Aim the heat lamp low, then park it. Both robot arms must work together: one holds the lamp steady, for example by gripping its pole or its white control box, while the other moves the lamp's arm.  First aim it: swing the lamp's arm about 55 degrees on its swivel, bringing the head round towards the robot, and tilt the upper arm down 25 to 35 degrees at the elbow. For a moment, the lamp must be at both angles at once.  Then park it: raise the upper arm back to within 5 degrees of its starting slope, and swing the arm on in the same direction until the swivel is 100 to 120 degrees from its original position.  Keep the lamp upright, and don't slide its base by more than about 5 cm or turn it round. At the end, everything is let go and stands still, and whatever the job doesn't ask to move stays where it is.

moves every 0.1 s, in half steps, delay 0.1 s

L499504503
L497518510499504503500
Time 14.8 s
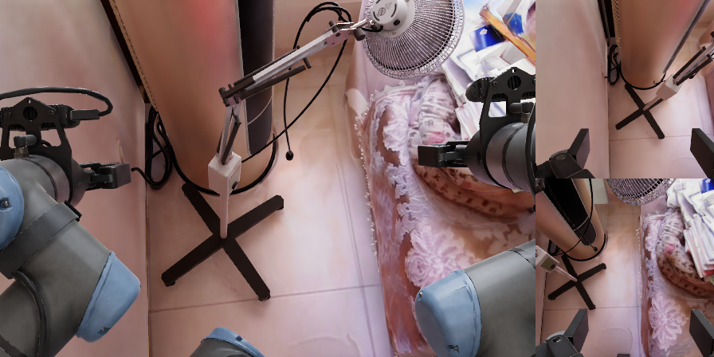C569 R569679332496589545600500508087 L435679323497588548600500506088

L497540519498508505500
L498564529497512510500
L501582536498514511500
L508598542499516513500
L516612541500518515500
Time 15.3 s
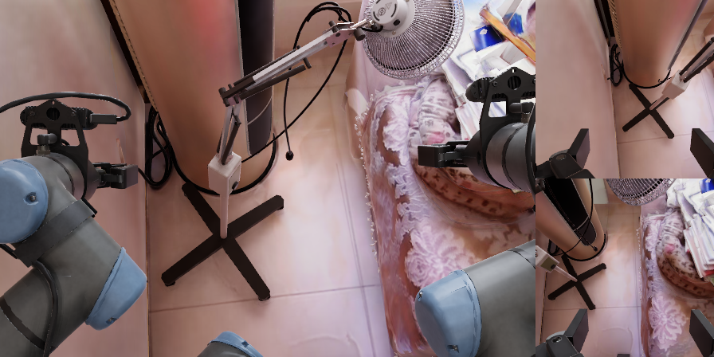C569 R569679332496589545600500508087 L435691329495588548600506499088

L526622539498520518500
L536628533498522518500
L549630526498522518500
L557628514501522519500
L563622503501520519500
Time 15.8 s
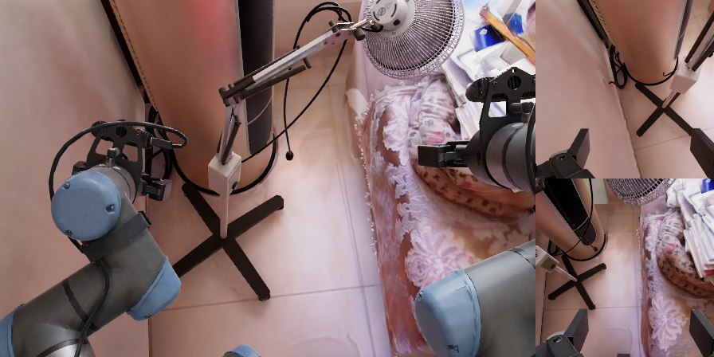C569 R569679332496589545600500508087 L442719337491587548597519483088

L565612490503520518500
L566602481502518516500
L561588474503518514500
L553574471503514512500
L544556470502512510500
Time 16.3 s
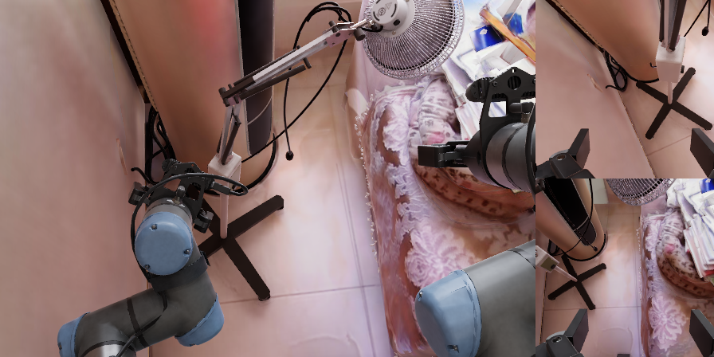C569 R569679332496589545600500508087 L456742334487585552590532469088

L533540474501508508500
L521524483501506504500
L508512493
L504504499
hold
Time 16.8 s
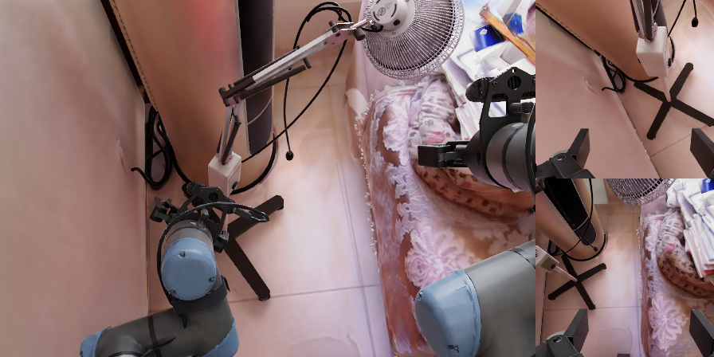C569 R569679332496589545600500508087 L462749330487583554586536465088

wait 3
L499500503
L497504508
L496510517501498502500
L496518527503496501500
L496526534503494501500
L494534541504494499500
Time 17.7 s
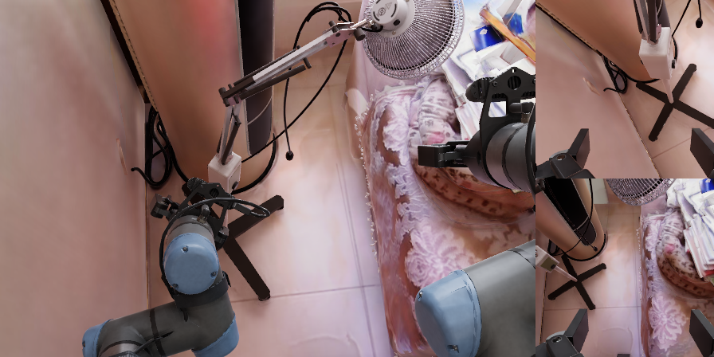C569 R569679332496589545600500508087 L461751333485583554587537467088

L496542545504492500500
L497552548504492500500
L499560548504490500500
L501570547506490500500
L506578543508490499500
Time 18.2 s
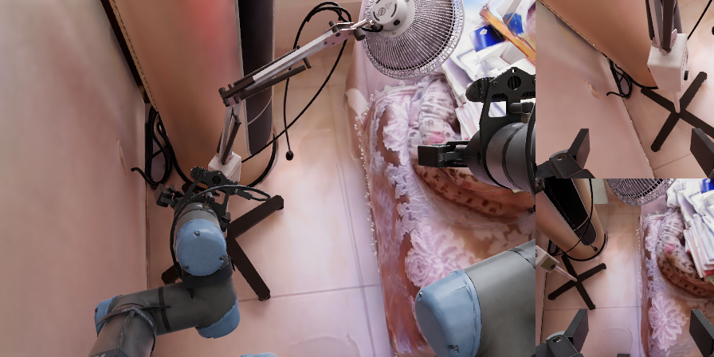C569 R569679332496589545600500508087 L461762343482581556589538474088

L512588536508490499500
L513594527507490497500
L515600518507488497500
L517602506508488499500
L522602496508490499500
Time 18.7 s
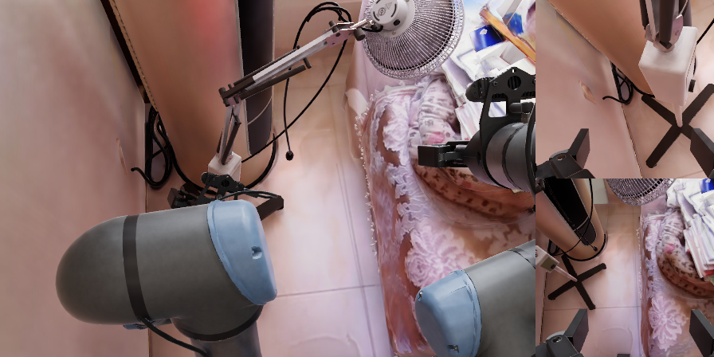C569 R569679332496589545600500508087 L463783350478577559591538484088

L522600485508490499500
L520598475509490496500
L521594466509490496500
L518586459509492496500
L517576455507492497500
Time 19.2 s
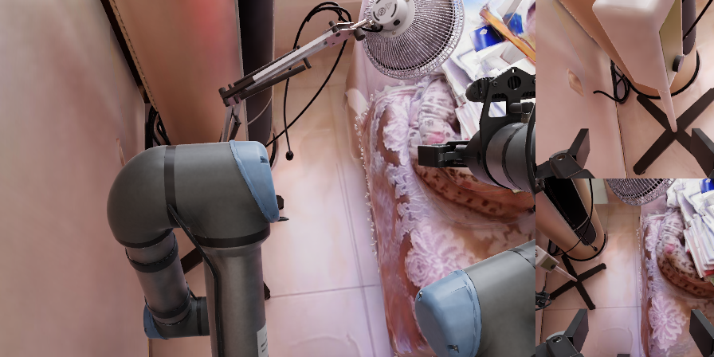C569 R569679332496589545600500508087 L468804346474573563592538494088

L513568450507492497500
L513558450506494498500
L510548455506494498500
L509536462504496499500
L504528471504496499500
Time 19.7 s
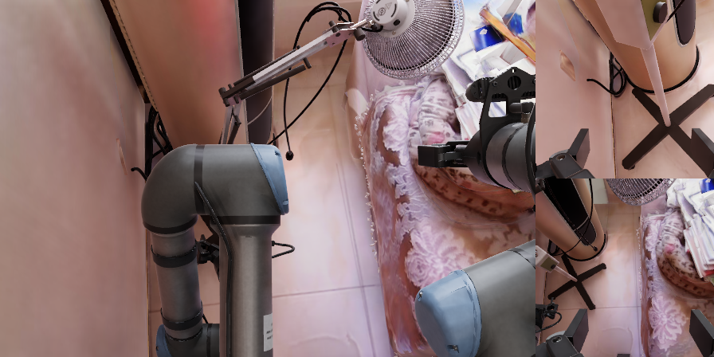C569 R569679332496589545600500508087 L471818335472570566593536501088

L502516482
L502508493
hold
hold
hold
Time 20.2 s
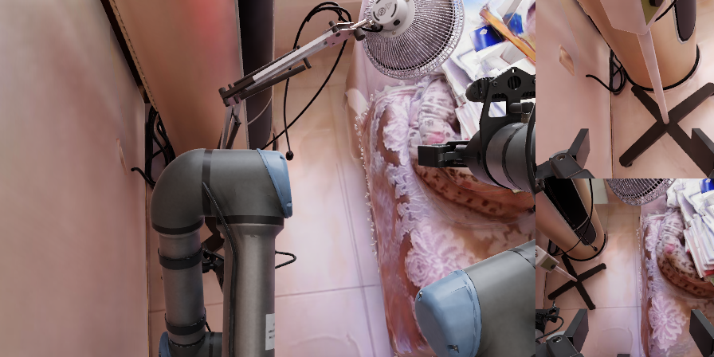C569 R569679332496589545600500508087 L472821332472570566593536502088

hold
L500506504502500499500
L499516520506500498500
L500534539514498497500
L500552560519498495500
L500568571526496494500
L499576580529498493500
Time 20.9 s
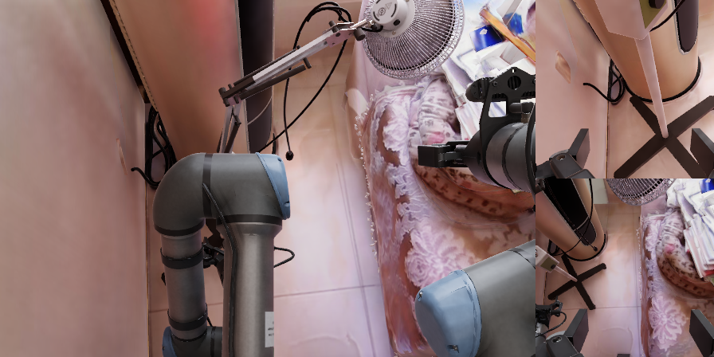C569 R569679332496589545600500508087 L472828340473564572594533506088

L499584580534496493500
L500588577538498492500
L500590571539498491500
L499588558539498491500
L497584546539498491500
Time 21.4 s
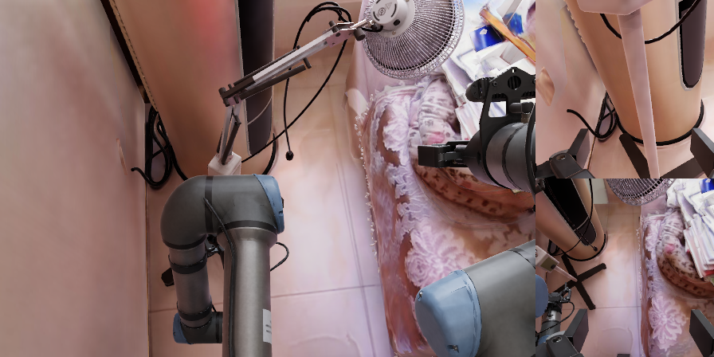C569 R569679332496589545600500508087 L472847357474543587596524516088

L497576531538500492500
L497568520536500492500
L497558510532500494500
L498548501529500493500
L498536494524502495500
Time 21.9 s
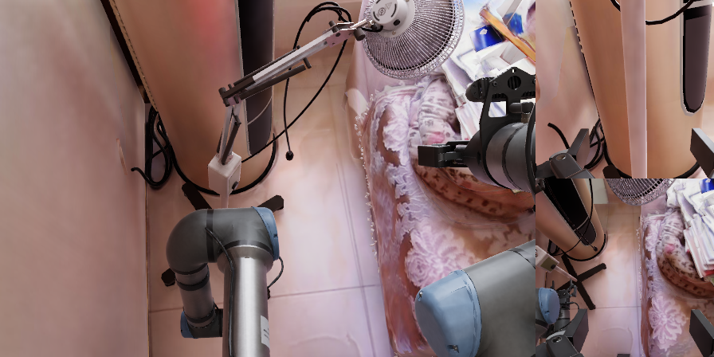C569 R569679332496589545600500508087 L471863363476519595597512522088

L500526494518502497500
L499516496510500498500
L499506498
hold
hold
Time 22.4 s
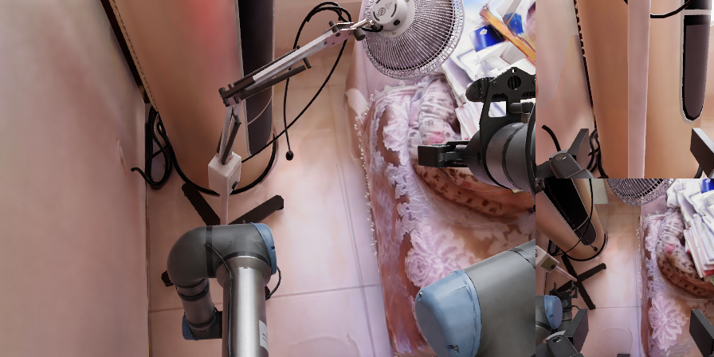C569 R569679332496589545600500508087 L471868362477509597597508523088

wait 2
R499498503
R494494513496506501500
R489488528495516504500
R483482543491524505500
R476478559490530508500
R470476572488536509500
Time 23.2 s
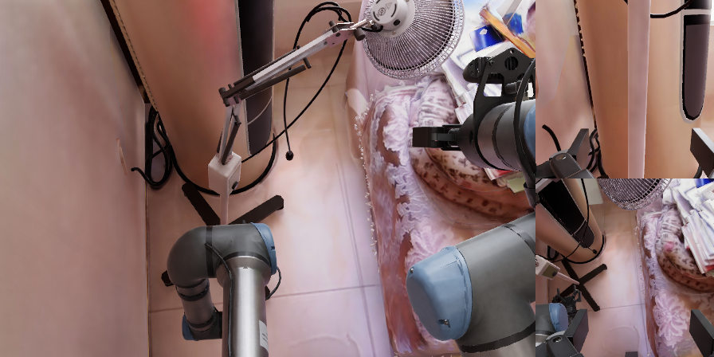C569 R567677337498591542600503497087 L471868362477509597597508523088

R464480585487544510500
R459484593486548508500
R453490604485550506500
R449498610487552505500
R446508614489556504500
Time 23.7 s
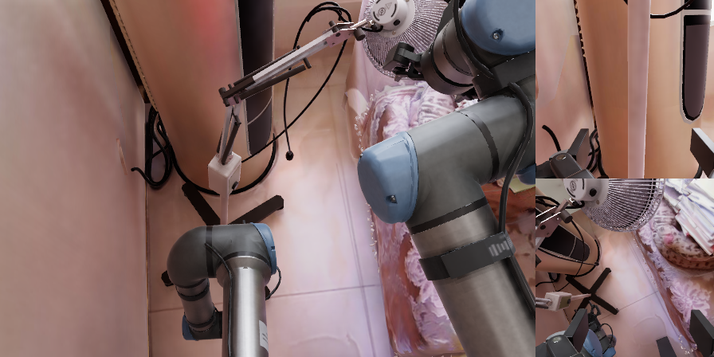C569 R558673357506595532592507462087 L471867362477509597597508523088

R444520614490556502500
R443528612490556502500
R443536608491552499500
R447542600493550498500
R448548593494546496500
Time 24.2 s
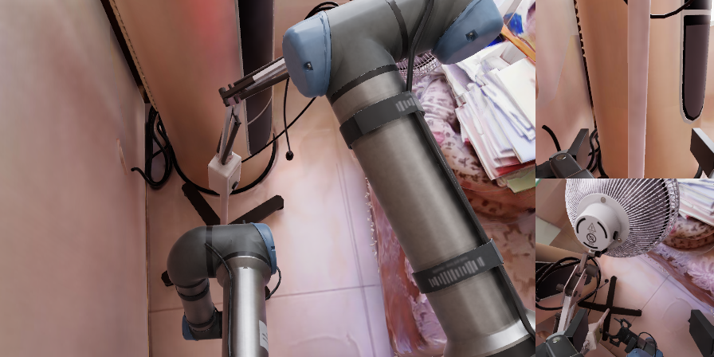C569 R545679383515597519568504426087 L471867362477509597597508523087

R455550582497544497500
R460546569499538496500
R468540555499530496500
R476532542499522496500
R484522525499512498500
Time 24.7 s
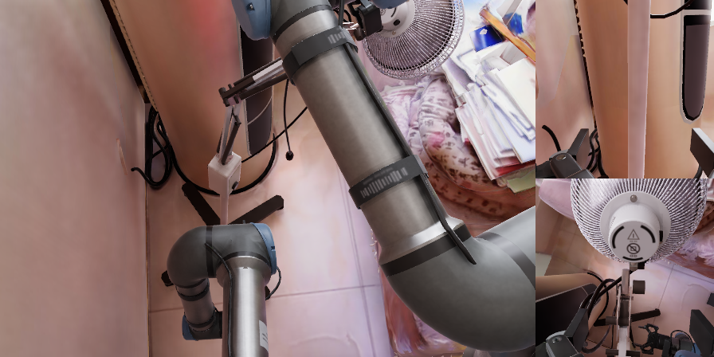C569 R536689399523597511543500410087 L471867362477509597597508523087

R494510511
R497502503
hold
hold
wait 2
R503512501500500500484 L497502510500500500476
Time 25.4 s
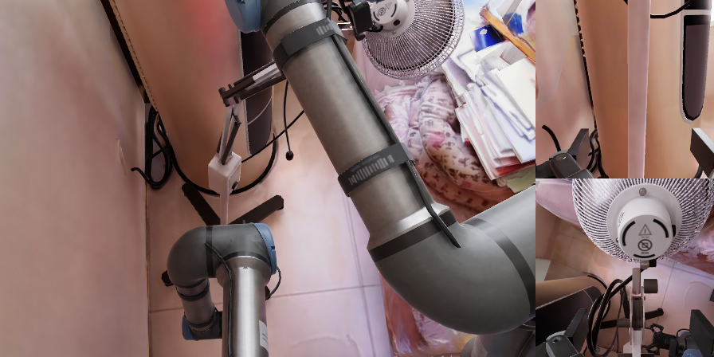C569 R535691401524597510539500408087 L471867362477509597597508523087

R507522502500500500484 L495502519500500500476
R510532503500502500486 L494504528500500500477
R511528502 L493502526501500502493
R511526500 L494502524
R511524500 L494502522
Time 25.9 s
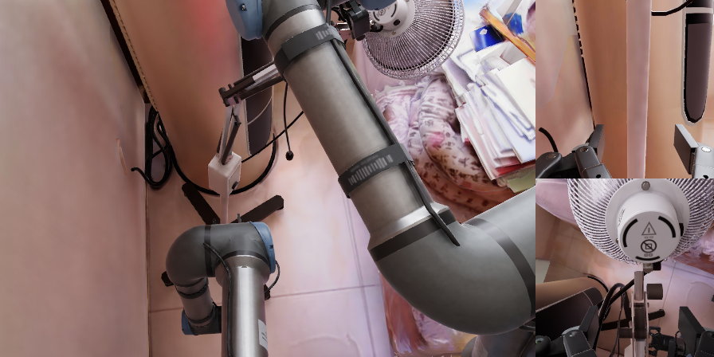C569 R536696402524597510539500408071 L470868366477509597597508523064

R509518501 L495502519
R507516502500500500486 L494502517500500500486
R506516500500500500486 L496500517500500500486
R508518499500500500488 L495502515500500500486
R508516499 L495500515
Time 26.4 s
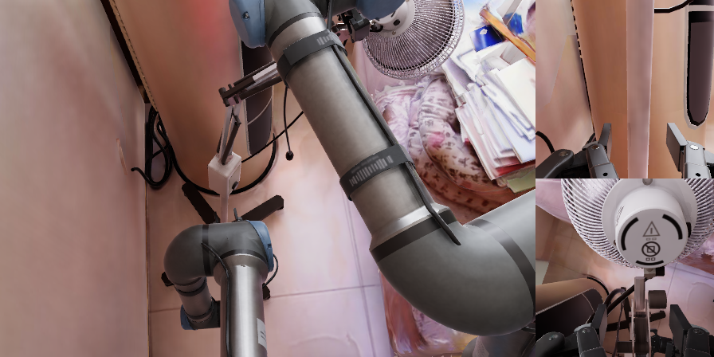C569 R537701402524597510539500408057 L469868370477509597597508523050

R508512499 L496502512
R506510500 L496502512
R506508500 L495502510
R506508500 L497502508
R506508498 L497500508
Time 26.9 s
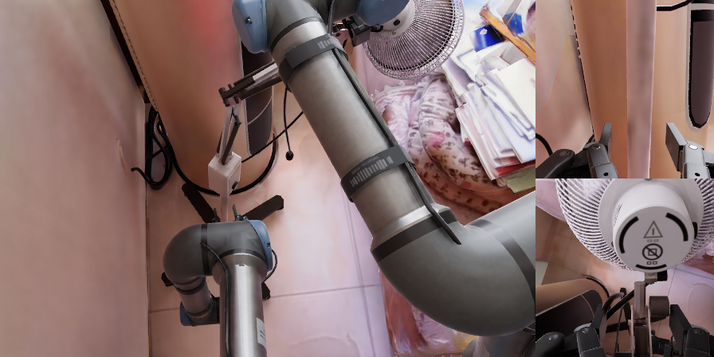C569 R538704403524597510539500408057 L468869373477509597597508523050

R504508499 L497500508
R504506499 L497500508
R504504500 L498502507
R506504500 L498500507
R506504500 L498500505
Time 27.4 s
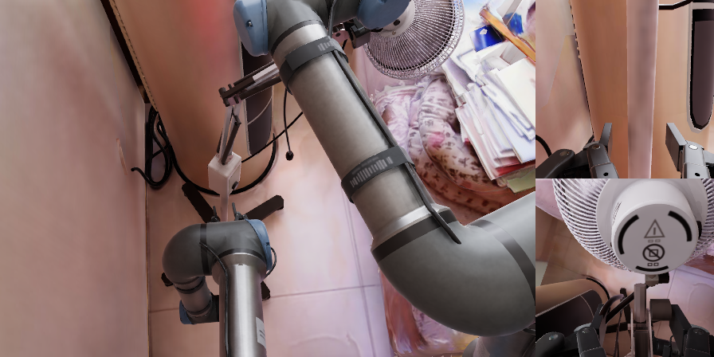C569 R538705403524597510539500408057 L468869374477509597597508523050

R504506499 L498500505
R504506499 L498502505
R504506499 L498502505
R504506499 L498502505
R504506499 L498502505
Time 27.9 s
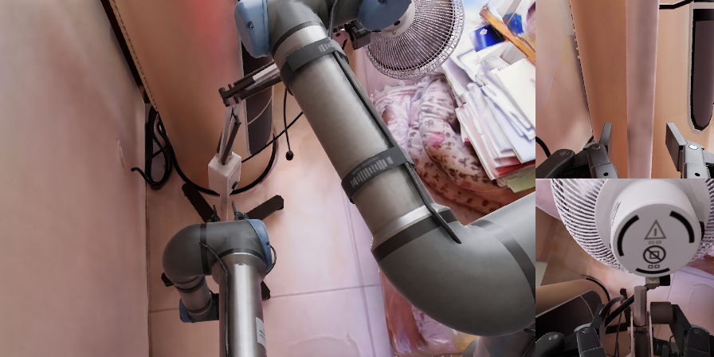C569 R538707403524597510539500408057 L468869375477509597597508523050

R504504499 L497502503
R506504500499500498460 L497502503500500500460
R506504500499500498460 L498500505500500500460
R506506498500500500460 L498502505500500500460
R502504499500500500462 L499502503500500500466
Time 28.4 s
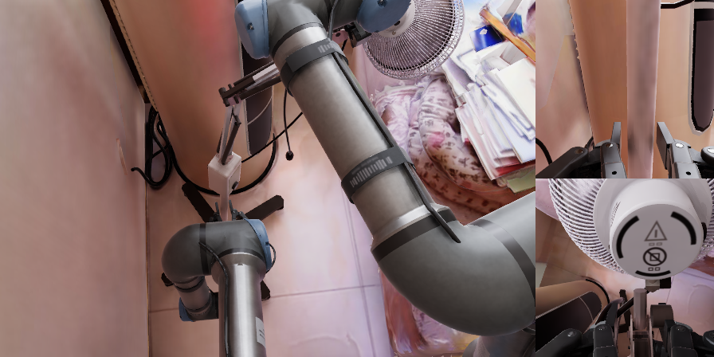C569 R539707403524597510539500408034 L468869376477509597597508522028

R502504499500500500468 L499502503500500500477
R501502497498500501468 L498502501500500500477
R501502497498500501468 L498502501499500498477
hold
hold
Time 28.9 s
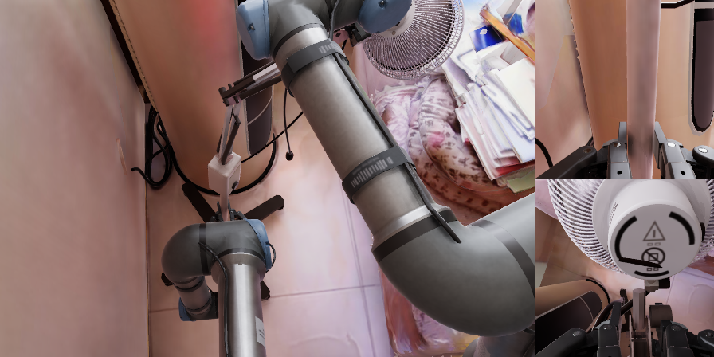C569 R539708403524597510539500408031 L468869377477509597597508522023

R506508489499504503490
R512512480497508503490
R517518472496512506490
R513514478496510506490
R514516475496512506490
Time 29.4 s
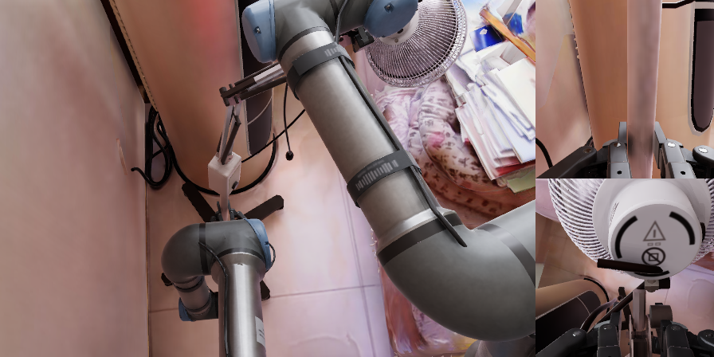C569 R541709400522597508534500406031 L468869377477509597597508522023

R511514474496512506490
R514516469496514506490
R512516470497512508490
R512518470497514508490
R511516472497512508490
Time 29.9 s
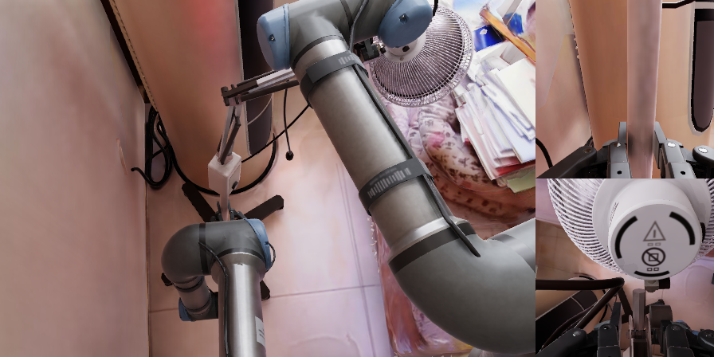C569 R543713394518598504525499403031 L468869377477509597597508522023

R510516470498512505490
R508516471498512507490
R509518469498514507490
R507516469497514508490
R507516467497512508490
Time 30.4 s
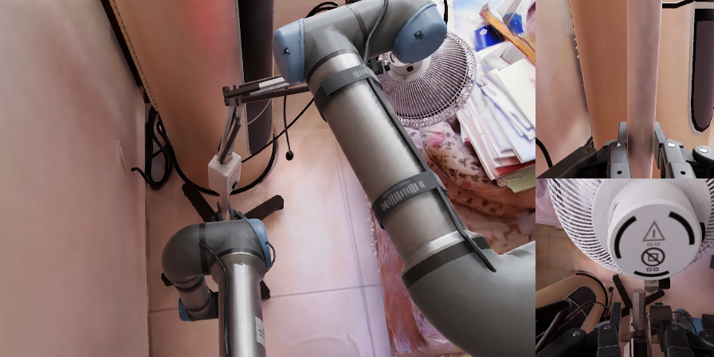C569 R545716388513599501516499401031 L468869377477509597597508522023

R507516469496512506490
R505516470498512507490
R505516470498512507490
R504516466498512507490
R502516467497512508490
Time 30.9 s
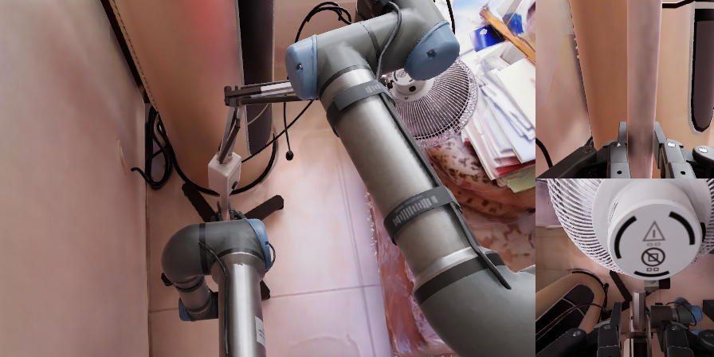C569 R547719382507600498506498400031 L468869377477509597597508522023

R502516467498514507490
R503516469498512507490
R501514470498512507490
R501514470498512507490
R498516467498514507490
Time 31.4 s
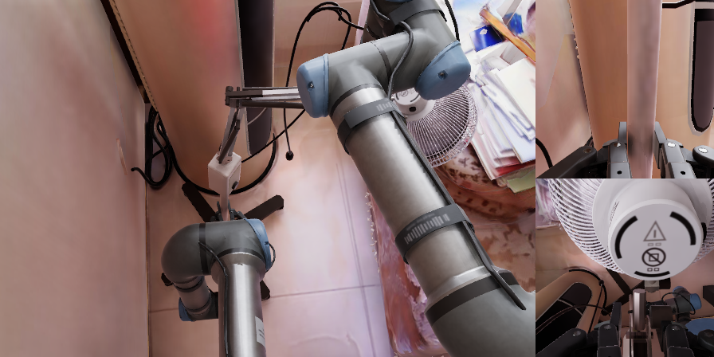C569 R547722375502600497497497400031 L468869377477509597597508522023

R498516467498514507490
R498516467498514507490
R498514468498512507490
R497514469500512506490
R495514470500512506490
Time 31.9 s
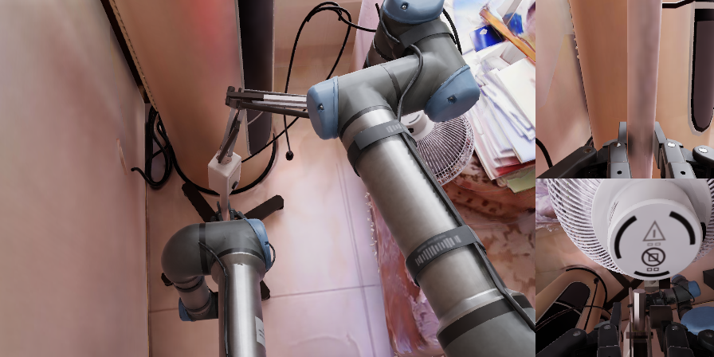C569 R547726369496600496487496401031 L468869377477509597597508522023

R494516468501514508490
R494516468499514509490
R494516468499512509490
R492514469500512506490
R492514469500512506490
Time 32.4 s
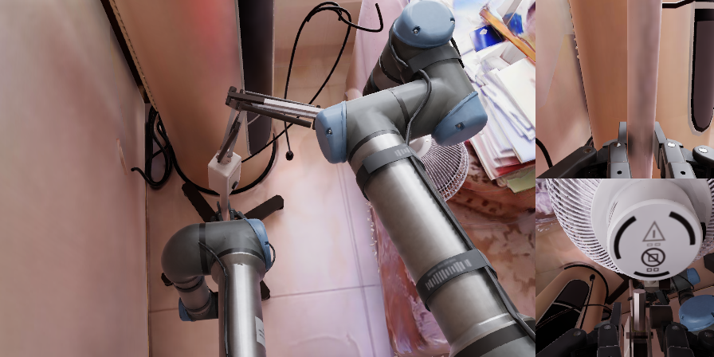C569 R546729362490599497477495403031 L468869377477509597597508522023

R490514469500512506490
R490514469500512506490
R488514468500514506490
R488514468500514506490
R488514470500512506490
